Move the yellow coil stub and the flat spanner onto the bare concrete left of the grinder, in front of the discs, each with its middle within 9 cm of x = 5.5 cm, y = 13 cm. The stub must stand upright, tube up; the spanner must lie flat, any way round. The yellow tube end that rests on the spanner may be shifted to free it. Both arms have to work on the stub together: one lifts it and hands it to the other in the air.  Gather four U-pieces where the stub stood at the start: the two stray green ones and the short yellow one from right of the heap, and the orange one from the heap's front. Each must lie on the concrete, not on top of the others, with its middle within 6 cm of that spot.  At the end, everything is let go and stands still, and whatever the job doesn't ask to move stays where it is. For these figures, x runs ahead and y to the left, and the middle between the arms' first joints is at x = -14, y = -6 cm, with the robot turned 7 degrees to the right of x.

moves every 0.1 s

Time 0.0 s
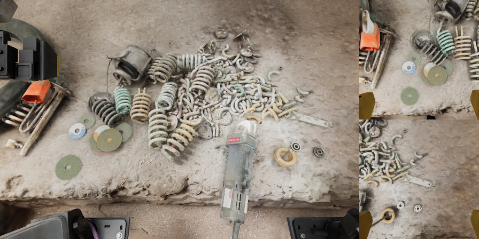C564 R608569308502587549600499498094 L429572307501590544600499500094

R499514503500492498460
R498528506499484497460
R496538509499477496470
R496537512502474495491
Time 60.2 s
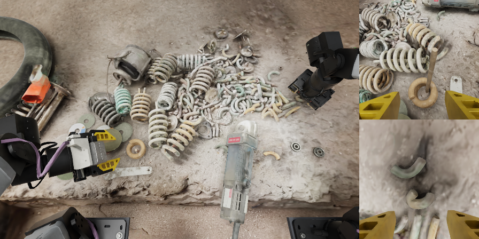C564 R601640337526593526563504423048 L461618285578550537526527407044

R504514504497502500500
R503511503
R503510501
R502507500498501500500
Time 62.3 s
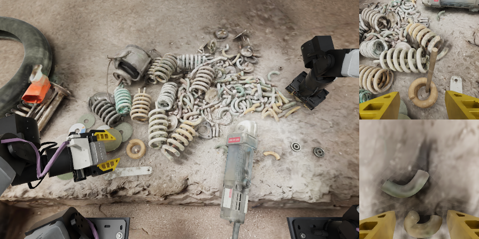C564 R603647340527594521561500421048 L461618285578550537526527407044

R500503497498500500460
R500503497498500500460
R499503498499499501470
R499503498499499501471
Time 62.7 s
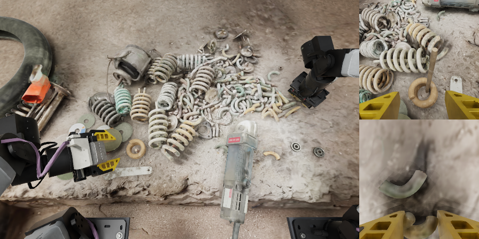C564 R603647340527594520561499421029 L461618285578550537526527407044

R499503498499499501471
R499503498
R499503498
R499502498
R499502498
R499502498
R499502498
R499503498
R499502498
R499502498
R499503498
R499502498
R499502498
R499502498
R499502498
R499489498503500501490
R499475499507500501490
R498462496510499501490
R497449496513499501490
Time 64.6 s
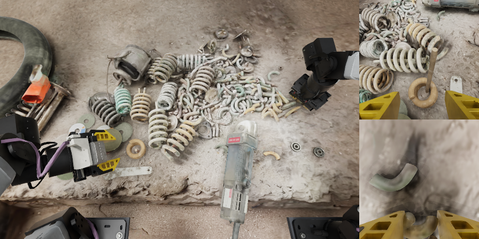C564 R603646336527594520561500421029 L461618285578550537526527407044

R492446493517498502490
R488449487518497503490
R484464477515497504490
R481474475514496504490
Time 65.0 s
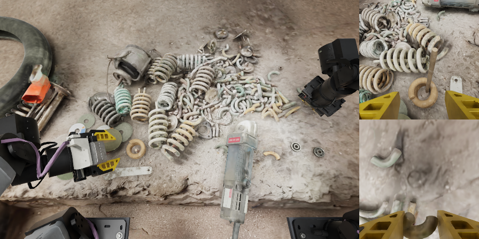C564 R602637327524593528562508422029 L461618285578550537526527407044

R479480477514495504490
R479481477514495505490
R479479479515496505490
R479478480516496505490
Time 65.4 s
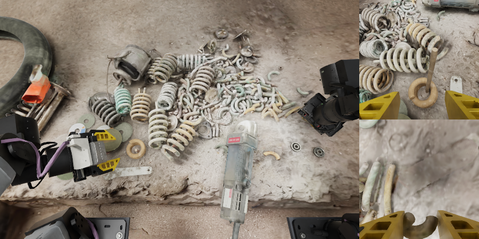C564 R597637314520593533565513425029 L461618285578550537526527407044

R478480479516496505490
R479481477515497506490
R480483477514497506490
R480484476513498506490
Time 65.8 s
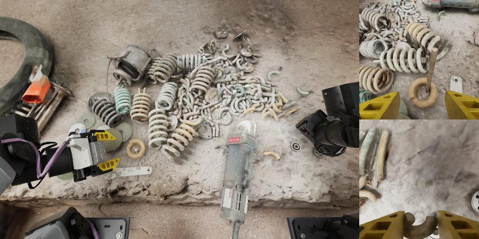C564 R592636303514590540568521430029 L461618285578550537526527407044

R481486475512498506490
R482489473510498505490
R486490474509500504490
R488492475508501503490
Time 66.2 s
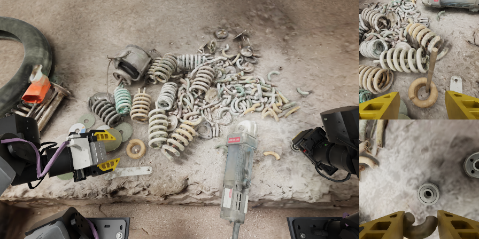C564 R585635292507589545570528434029 L461618285578550537526527407044

R491496478505502500490
R493500479503503498490
R497507487497504495490
R501510493494504493490
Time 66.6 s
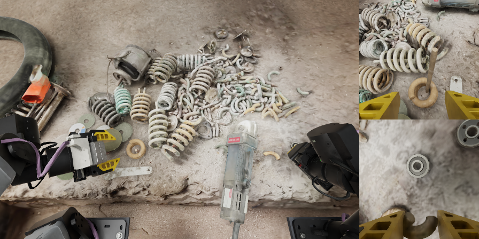C564 R582637285507590543572526435029 L461618285578550537526527407044

R503507500496504493490
R501502506498503494490
R497496512502502496490
R496495515502501496490
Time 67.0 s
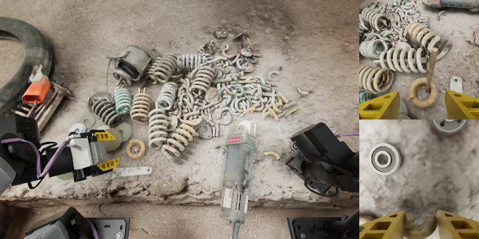C564 R585645280518594528571507430029 L461618285578550537526527407044

R495494516503500497490
R494492517504500498490
R494493517504500498490
R494494517503500498490
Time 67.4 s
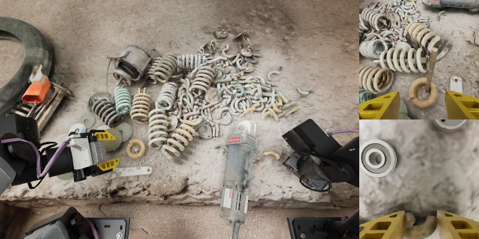C564 R585647281523595520571498430029 L461618285578550537526527407044

R495496515503500498490
R495496513504500499490
R496496512506499500490
R496496512507499501490
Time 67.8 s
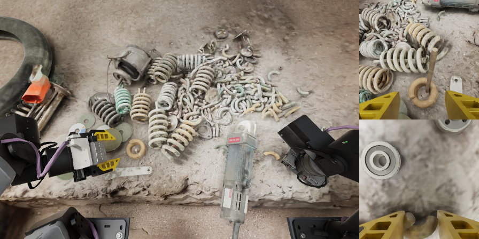C564 R584647281525595517571494430029 L461618285578550537526527407044

R496496512507500501490
R496496512507500501490
R496496512507499501490
R496496512507499501490
R496496512507499501490
R495496512507500501490
R495496512507500501490
R496496512507500501490
R496496512508499501490
R496496512508499501490
R496492512508500501490
R496487512508500501490
R496490512508500501490
R496494512508499501490
R495494513508499501490
R496494512508499501490
R496494512508500501490
R496494512508500501490
R496494511507499501490
R496494511507499501490
R497494509506500500490
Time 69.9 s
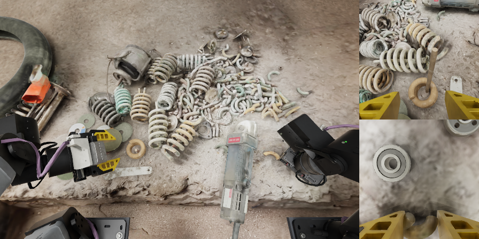C564 R583647283524595521571497430029 L461618285578550537526527407044

R499495505504500500490
R500496503
R501496502
hold
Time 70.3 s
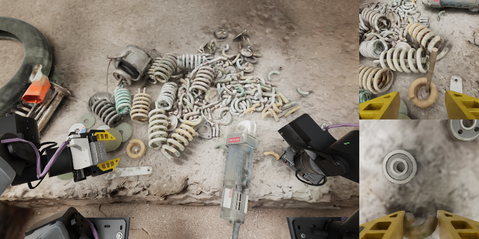C564 R583646285524594524571500430029 L461618285578550537526527407044

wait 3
R500502499
R500505499
R500505499500500500515
R500505499500500499515
R500504499499500499514
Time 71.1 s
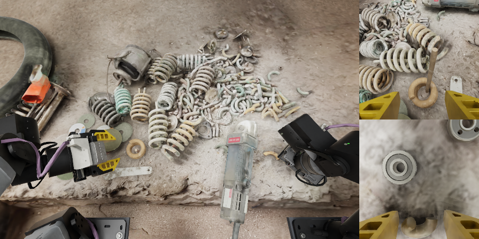C564 R583646285524594524571500430042 L461618285578550537526527407044

R501504499
R500504498
R500503499
R500493500506500504500
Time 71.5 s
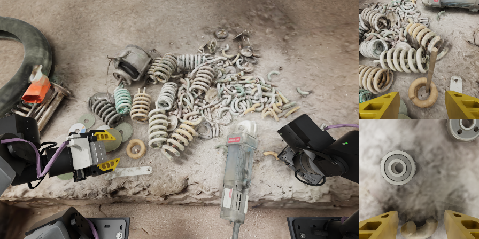C564 R583646284524594524571499430043 L461618285578550537526527407044

R500481501513500509500
R500471504520500512500
R500466506522500513500
R503470509518495510500
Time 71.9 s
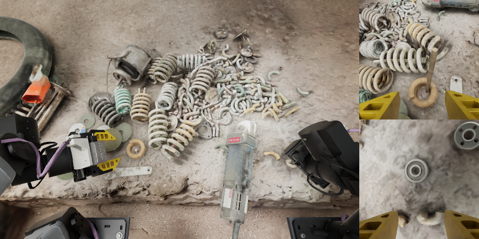C564 R583637286511589544569525432043 L461618285578550537526527407044

R508473512515490507500
R510482518509482502500
R507488521504474498500
R502494525501468495490
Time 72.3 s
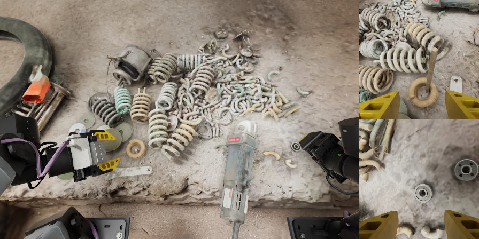C564 R590631291507584553574532440041 L461618285578550537526527407044

R498495528500464494490
R495491533502462494494
R495485538504462494500
R495482541506463494500
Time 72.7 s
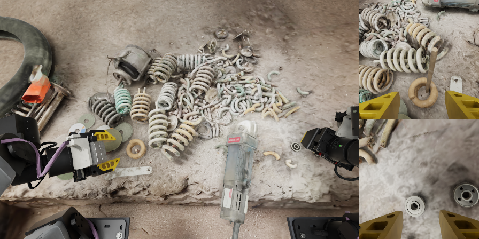C564 R593634296500589546589520460034 L461618285578550537526527407044

R497483541507464494500
R499483540507464494500
R501484539506465494500
R502484539506465494500
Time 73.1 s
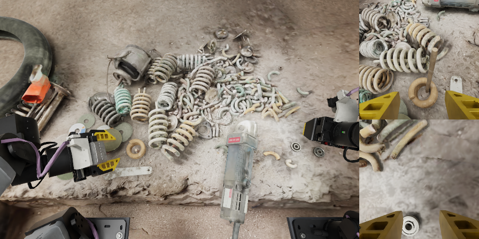C564 R596633304495590542598512487034 L461618285578550537526527407044

R502485538506466494500
R503486537506466494500
R503488535505467493500
R504489534504467494500
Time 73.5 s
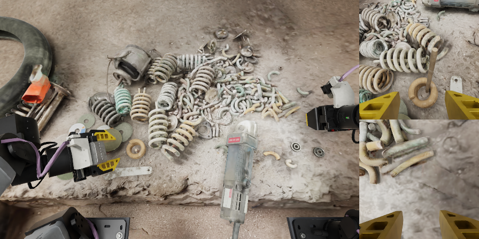C564 R599632313491591541599505511034 L461618285578550537526527407044

R505491532503467494500
R506492533502467495500
R506494532502467495500
R506495533502467496500
